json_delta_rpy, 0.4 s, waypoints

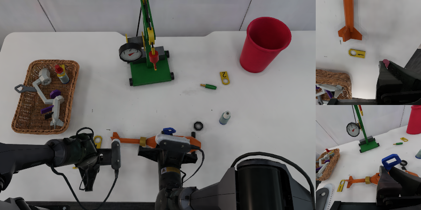R 226 -41 136, 88 4 -47, -9 -96 -25, 18. L 160 195 57, 5 15 -99, -99 -9 -7, 14. Camera -8 -24 853, 43 1 -90, -1 -100 -2

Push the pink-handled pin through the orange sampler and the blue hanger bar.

{"right": {"position": {"x": 0.0, "y": 0.0, "z": 0.1}, "grip": 0.00}, "left": {"position": {"x": 26.9, "y": -35.4, "z": 26.8}, "rotation": {"roll": -13.3, "pitch": -17.2, "yaw": -20.2}, "grip": 0.00}}
